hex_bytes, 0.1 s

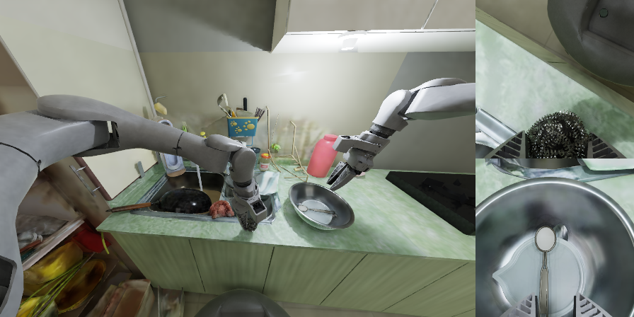R 407 379 441, -25 97 7, 24 0 97, 29. L 56 506 346, 15 99 7, -88 16 -44, 48. Base. Camera 554, 0 49 87, 100 0 0

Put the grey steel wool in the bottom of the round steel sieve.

800800800800800800BF87477B27748197DD7F6A48800800800
